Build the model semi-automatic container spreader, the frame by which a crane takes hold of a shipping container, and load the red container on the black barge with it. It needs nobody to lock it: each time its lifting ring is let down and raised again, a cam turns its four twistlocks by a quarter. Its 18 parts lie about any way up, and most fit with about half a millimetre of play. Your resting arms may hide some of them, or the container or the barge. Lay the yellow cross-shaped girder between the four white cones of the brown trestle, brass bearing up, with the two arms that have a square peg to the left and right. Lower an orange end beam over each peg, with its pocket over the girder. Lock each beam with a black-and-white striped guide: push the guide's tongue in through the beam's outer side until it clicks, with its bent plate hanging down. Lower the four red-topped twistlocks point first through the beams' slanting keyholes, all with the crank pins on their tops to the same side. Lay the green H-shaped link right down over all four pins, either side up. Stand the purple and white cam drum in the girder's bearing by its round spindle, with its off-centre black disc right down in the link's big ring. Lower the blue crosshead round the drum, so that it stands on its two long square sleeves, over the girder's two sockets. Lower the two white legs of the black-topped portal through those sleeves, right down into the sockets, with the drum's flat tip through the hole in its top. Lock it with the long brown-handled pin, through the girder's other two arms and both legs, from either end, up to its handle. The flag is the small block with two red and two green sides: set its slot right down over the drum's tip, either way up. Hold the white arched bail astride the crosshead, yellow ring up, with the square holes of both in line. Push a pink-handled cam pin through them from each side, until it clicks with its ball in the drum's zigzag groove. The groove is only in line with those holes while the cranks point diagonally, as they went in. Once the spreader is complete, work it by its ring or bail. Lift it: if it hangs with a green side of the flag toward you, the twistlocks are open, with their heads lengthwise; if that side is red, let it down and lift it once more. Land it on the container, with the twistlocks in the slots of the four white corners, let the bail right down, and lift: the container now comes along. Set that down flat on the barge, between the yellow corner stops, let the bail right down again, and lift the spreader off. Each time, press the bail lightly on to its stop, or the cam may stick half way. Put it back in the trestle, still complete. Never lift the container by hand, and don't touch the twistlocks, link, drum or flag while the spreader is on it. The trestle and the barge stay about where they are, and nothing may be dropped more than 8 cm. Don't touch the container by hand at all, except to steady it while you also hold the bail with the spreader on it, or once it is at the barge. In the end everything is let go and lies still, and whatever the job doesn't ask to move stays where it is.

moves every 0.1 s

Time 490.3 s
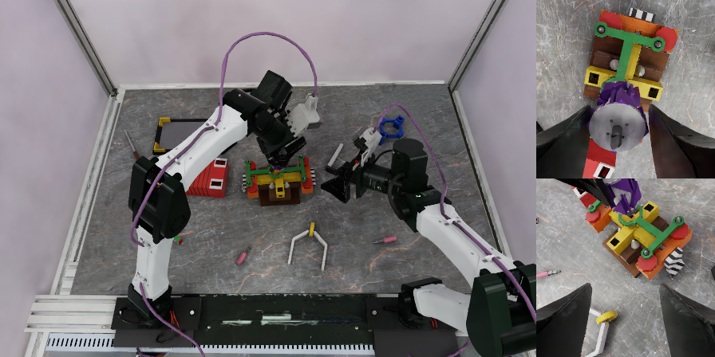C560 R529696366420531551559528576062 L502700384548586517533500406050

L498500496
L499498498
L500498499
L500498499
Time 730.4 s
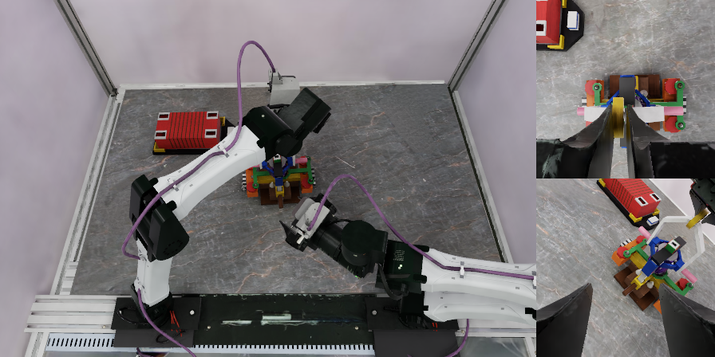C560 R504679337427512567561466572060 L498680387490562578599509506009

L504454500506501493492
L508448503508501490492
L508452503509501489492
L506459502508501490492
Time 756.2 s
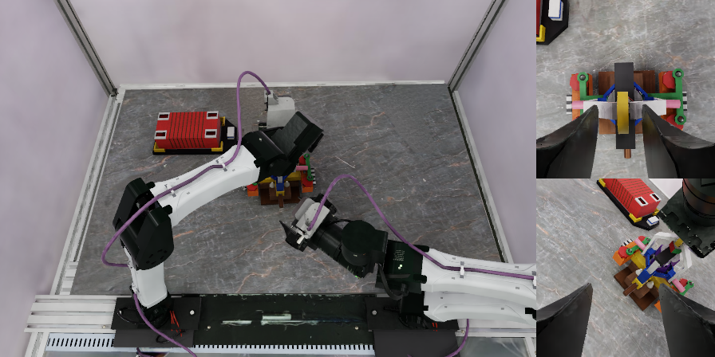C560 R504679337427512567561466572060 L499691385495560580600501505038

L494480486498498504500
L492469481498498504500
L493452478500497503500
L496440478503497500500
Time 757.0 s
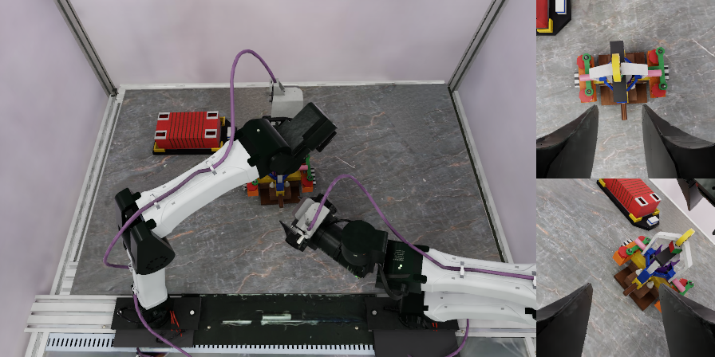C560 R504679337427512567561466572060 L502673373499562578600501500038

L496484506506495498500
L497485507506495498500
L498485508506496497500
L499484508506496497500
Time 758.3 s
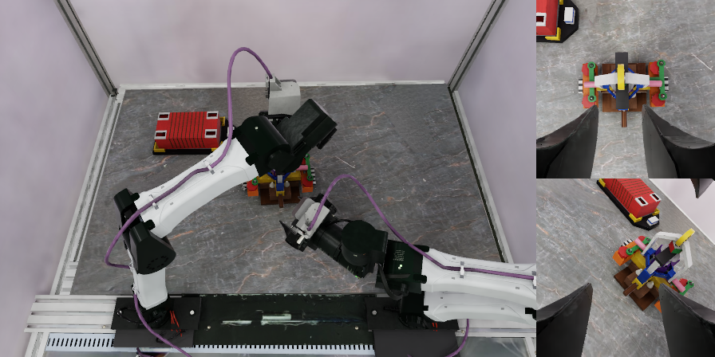C560 R504679337427512567561466572060 L501669375496558582600500505038

hold
hold
hold
R509506497497502496460
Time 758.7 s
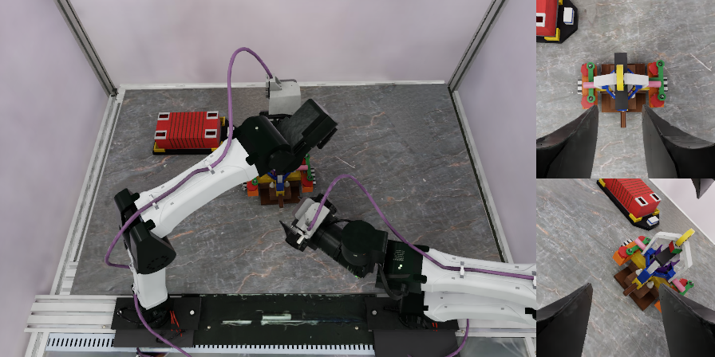C560 R504679337427513567561466572055 L501669375496557582600500505038

R518511494494504491460
R529502489490506493460
R537488485488508497478
R529495494482515506483
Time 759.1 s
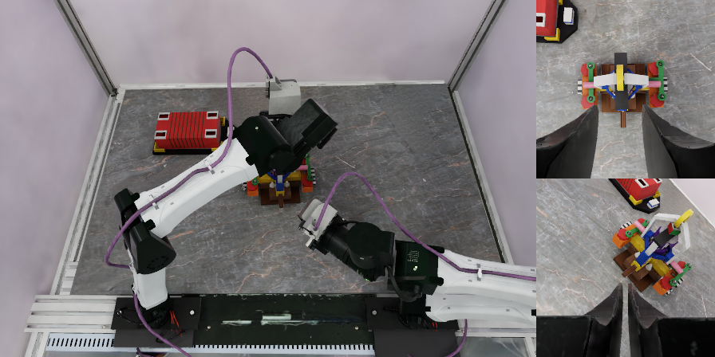C560 R510678334430520568562469572002 L501669375496557582600500505038

R519513505477522510500
R502544518473526510500
R491561526473527511500
R483567533477526511500
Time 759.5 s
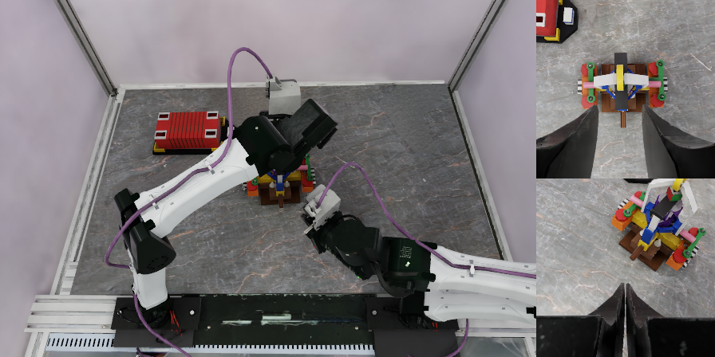C560 R510688337443532576577489563000 L501669375496557582600500505038

R479566536481524512500
R470558538488519512500
R463551540493514512500
R468548538497510510500
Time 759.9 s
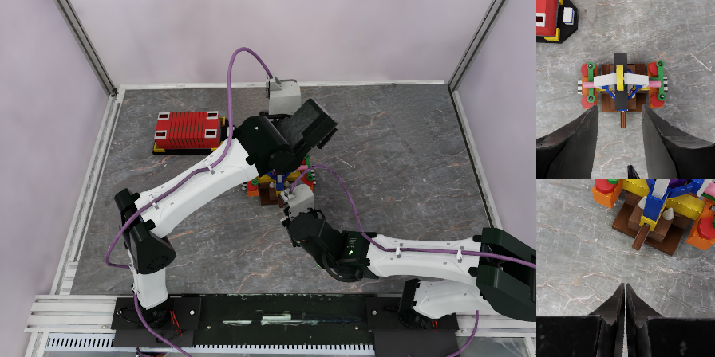C560 R503712348458544579588497548000 L501669375496558582600500505038

R475545536498507508500
R487534527498505505500
R496529520498504501500
R498514512499503502500
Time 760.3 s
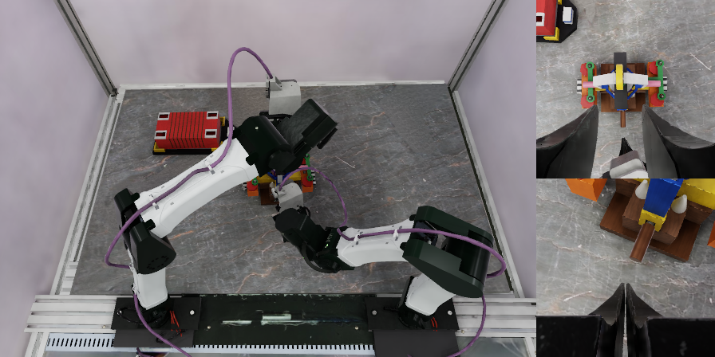C560 R501726356463548580590497543000 L501669375496558582600499505038

R498504507
R497498504500501503500
R497496504501501503500
R499497503
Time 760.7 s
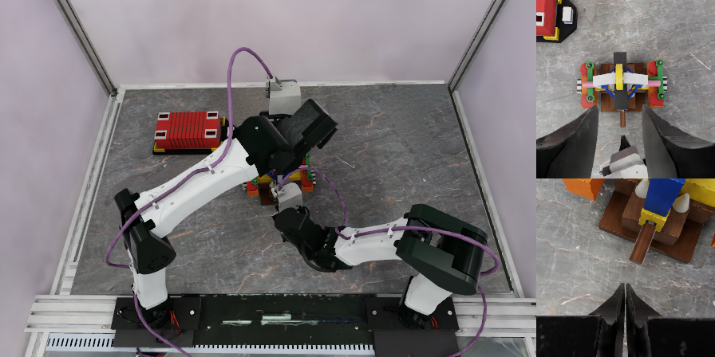C560 R501727356463548580590498543000 L501669375496558582600499505038

R499497503
R499498503
R500499502
hold
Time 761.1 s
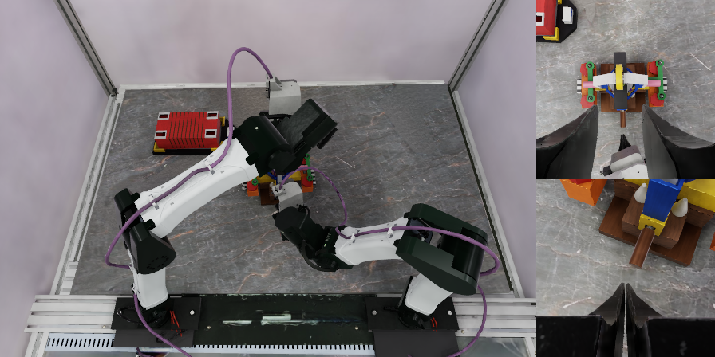C560 R500726357463547580590499543000 L501669375496558582600499505038

hold
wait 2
R500501504
R500501507500502500500
R500500507
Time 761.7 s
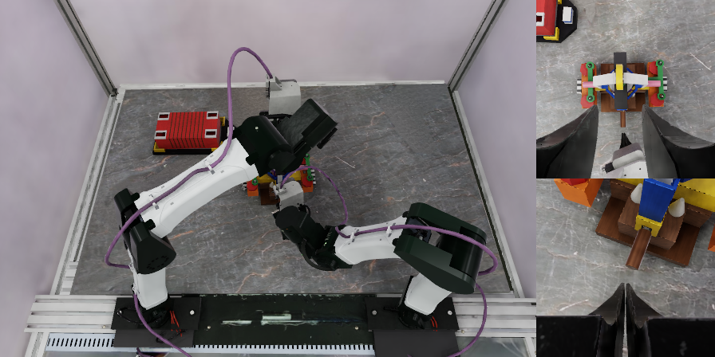C560 R501727358464547580591499541000 L501669375496558582600499505038

R498498508
R495496509500501501500
R495496507
R495497506500501501500
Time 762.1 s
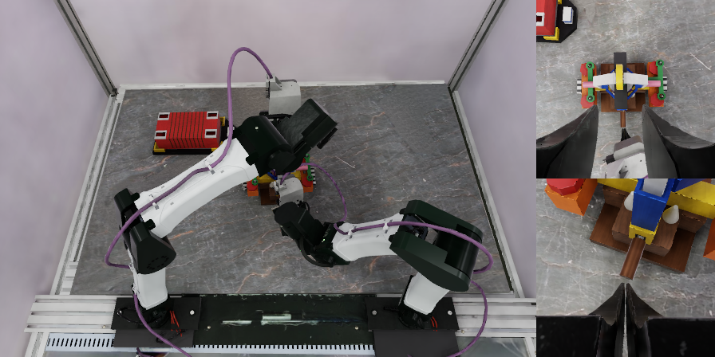C560 R501727360466547581592499539000 L501669375496558582600499505038

R496498505
R497498505
R497498506500501500500
R497497504
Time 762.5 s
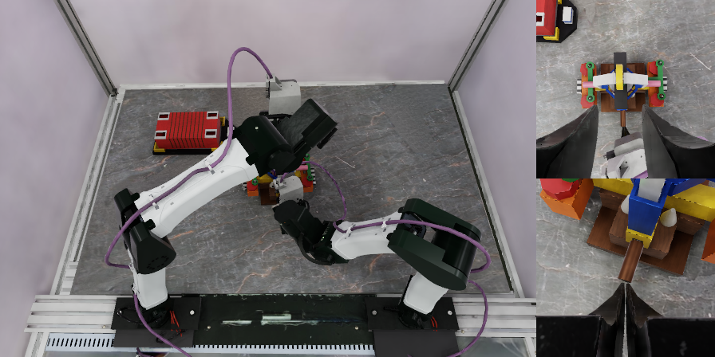C560 R501727361466547582592499538000 L501669375496558582600499505038

R496497502
R497497501
R497497501
R497497501
R497497501
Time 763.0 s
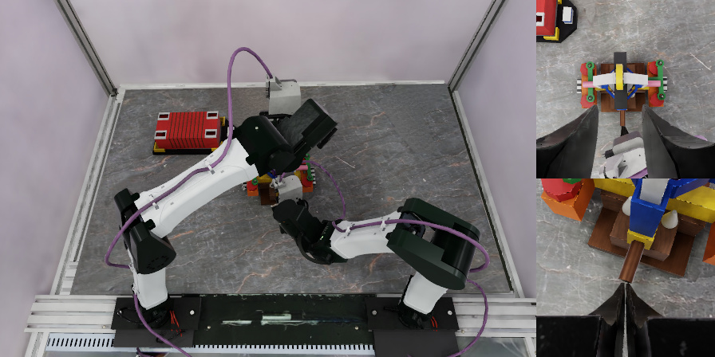C560 R501727362467547581592499538000 L501669375496558582600499505038

R498497501
R498498501
R498498501
R498498501
R498498501
R499498501
R499498501
R499498501
R499498501
R499498501
R499498501
R499498496501499501500
R499498491501497501500
R502495482501496501540
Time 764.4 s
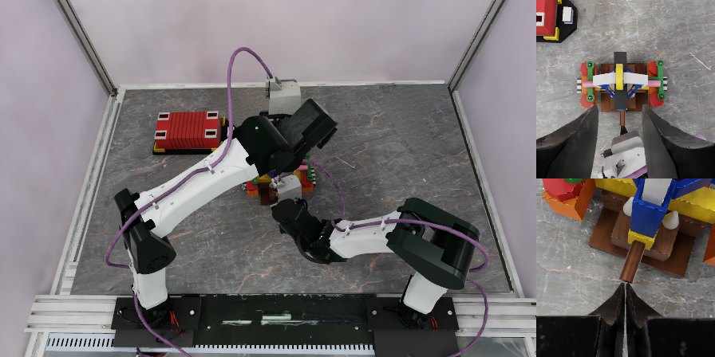C560 R500727361466547581592499539003 L501669375496558582600499505038

R506491475502494502540
R513489468502493503533
R519490469502494502500
R519495471501495501500
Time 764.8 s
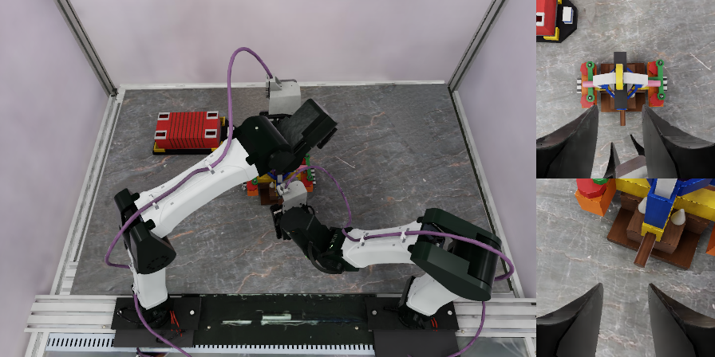C560 R500721355458542581590504544040 L501669375496558582600499505038

R517501476500496499500
R517506479499496498500
R517508481499497497500
R517509482499497497500
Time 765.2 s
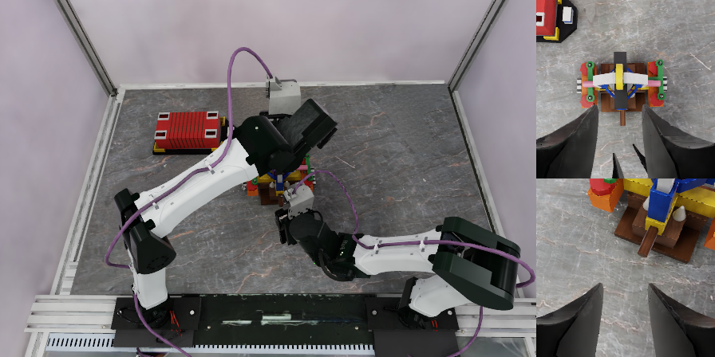C560 R501717351454539580588507547040 L501669375496558582600499505038

R515509482499497497500
R516510483499497496500
R516511484499497496500
R516511485499497496500
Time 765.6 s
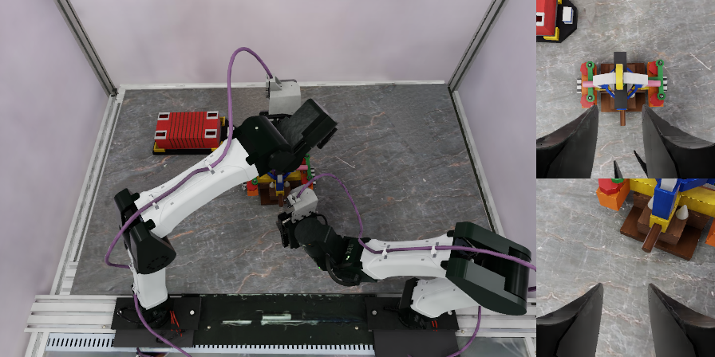C560 R502715348451537579587508549040 L501669375496558582600499505038

R515514487499498495500
R514515489498498495500
R513516490498499494500
R513516491498499494500
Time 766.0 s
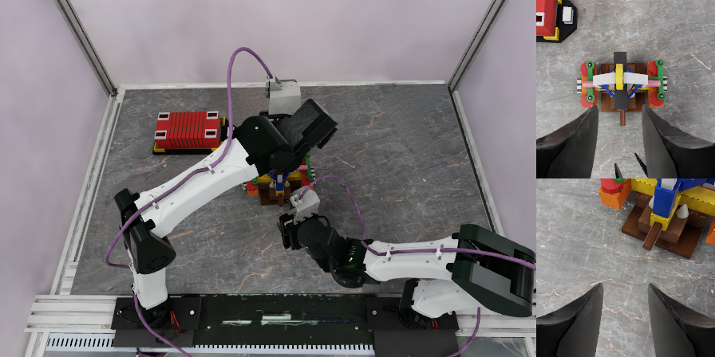C560 R502715347450536579586509550040 L501669375496558582600499505038

R513516491498499494500
R513516491498499494500
R512515493498499495500
R509511495499500496500
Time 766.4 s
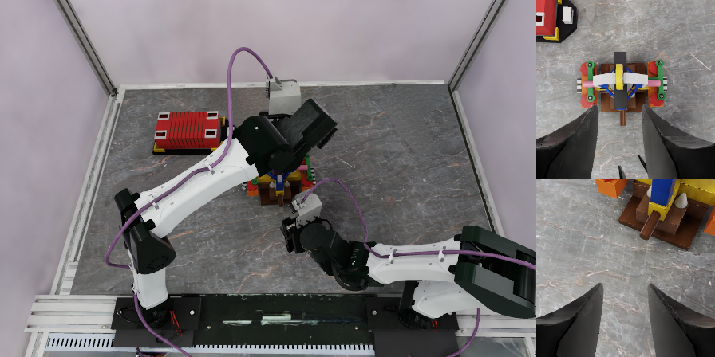C560 R505717346451538578586507551040 L501669375496558582600499505038

R506507498499500497500
R503504499
hold
hold
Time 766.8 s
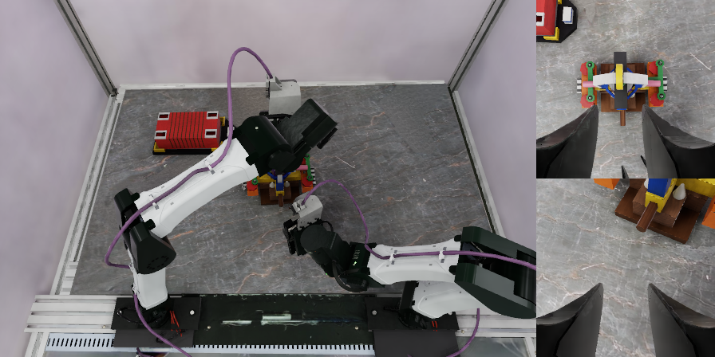C560 R506719345451540578586506551040 L501669375496558582600499505038

hold
hold
hold
hold
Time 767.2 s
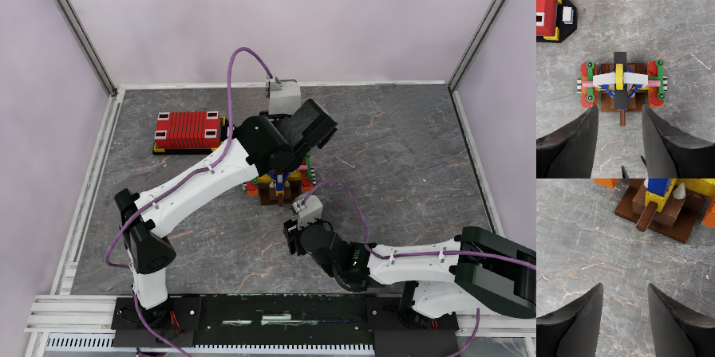C560 R506719345451540578586506551040 L501669375496558582600499505038

hold
hold
hold
hold
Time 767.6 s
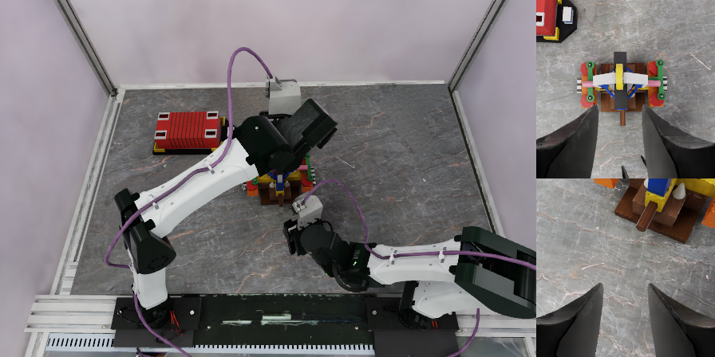C560 R506719345451540578586506551040 L501669375496558582600499505038

hold
hold
hold
hold
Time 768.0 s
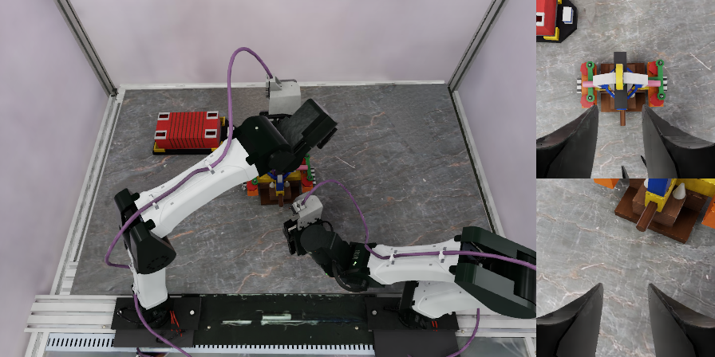C560 R506719345451540578586506551040 L501669375496558582600499505038

done
